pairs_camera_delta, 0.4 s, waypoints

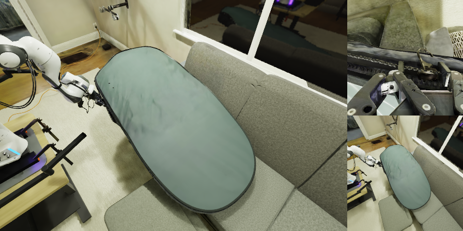R -541 -96 1399, 44 46 77, -44 -64 63, 56. Camera 1233, 0 -65 -76

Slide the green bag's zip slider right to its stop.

position x=+47 y=+57 z=-24 rotation rx=+0.6 ry=+0.1 rz=+0.8 grip=-1
